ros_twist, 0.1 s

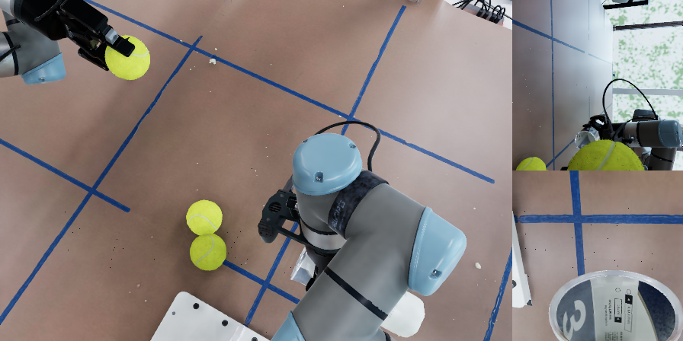R 255 -105 85, -23 -31 -92, 97 -2 -24, 75. L 393 336 246, -2 -96 -27, 0 -27 96, 65. Camera 148 -15 771, 30 16 -94, 46 -89 0

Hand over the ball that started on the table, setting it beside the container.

right_twist: {linear: {x: 0.004, y: 0.034, z: 0.152}, angular: {x: 1.20, y: -0.20, z: -0.07}}
right_gripper: {position: 0.036}
left_twist: {linear: {x: 0.000, y: 0.000, z: 0.000}, angular: {x: 0.00, y: 0.00, z: 0.00}}
left_gripper: {position: 0.026}
